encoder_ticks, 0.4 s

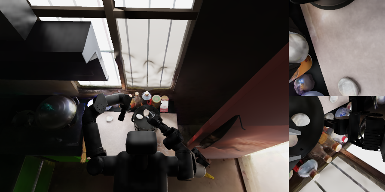R joints -1 -34 32 -150 10 63 20, 401 -53 299, 73 52 -45, 69 -56 47, 37. L joints 76 163 41 -78 -29 -34 -34, 501 152 157, 19 9 -98, 26 95 14, 49. Camera -93 -10 1470, 49 0 -87, 1 -100 1
2035,1657,2416,338,2163,2766,2273,37,2910,3902,2511,1163,1718,1658,1664,49

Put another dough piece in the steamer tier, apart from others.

2394,1426,2357,360,2359,2440,1887,32,2805,3978,2606,1160,1474,1424,1856,48
